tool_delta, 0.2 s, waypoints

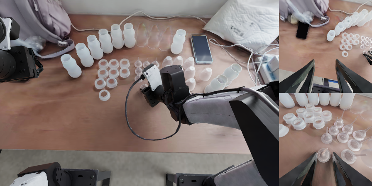R 25 547 289, -49 65 58, 77 1 64, 40. L -291 335 233, -9 86 50, 98 0 18, 52. Camera 564, 0 90 43, 100 1 0

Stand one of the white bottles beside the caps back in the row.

R528501472500506498501 L500500500500500500501
